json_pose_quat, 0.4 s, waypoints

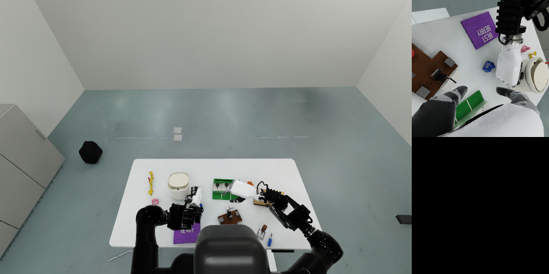R 397 -74 151, -11 65 -75, 46 70 55, 42, tips -25 130 203, -31 186 213, -39 127 163, -60 130 156, -81 134 150. L 495 154 -2, 43 66 -61, 62 -71 -34, 0, tips 29 123 188, 30 160 196, 37 127 148, 58 132 141, 79 136 135. Camera -72 22 1126, 69 1 -73, -2 -100 -3
{"right": {"position": [0.397, -0.074, 0.151], "rotation": [0.132, -0.207, -0.912, -0.329], "gripper": 0.042, "thumb": [-0.025, 0.130, 0.203], "index": [-0.031, 0.186, 0.213], "middle": [-0.039, 0.127, 0.163], "ring": [-0.060, 0.130, 0.156], "little": [-0.081, 0.134, 0.150]}, "left": {"position": [0.495, 0.154, -0.002], "rotation": [0.290, -0.863, -0.245, -0.333], "gripper": 0.000, "thumb": [0.029, 0.123, 0.188], "index": [0.030, 0.160, 0.196], "middle": [0.037, 0.127, 0.148], "ring": [0.058, 0.132, 0.141], "little": [0.079, 0.136, 0.135]}}

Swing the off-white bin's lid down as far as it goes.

{"right": {"position": [0.397, -0.074, 0.152], "rotation": [0.132, -0.210, -0.911, -0.330], "gripper": 0.046, "thumb": [-0.025, 0.131, 0.202]}, "left": {"position": [0.496, 0.159, -0.002]}}
